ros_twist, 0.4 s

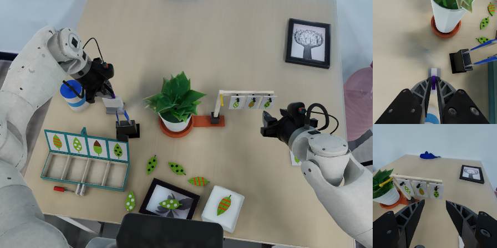R 465 -214 182, 74 30 -60, 33 -94 -6, 45. L 521 285 95, 3 -34 -94, -100 -9 0, 7. Camera 20 -25 988, 43 6 -90, 13 -99 0

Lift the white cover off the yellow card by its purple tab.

right_twist: {linear: {x: 0.000, y: 0.000, z: 0.000}, angular: {x: 0.00, y: 0.00, z: 0.00}}
right_gripper: {position: 0.044}
left_twist: {linear: {x: -0.002, y: 0.002, z: 0.051}, angular: {x: 0.00, y: 0.00, z: 0.00}}
left_gripper: {position: 0.000}
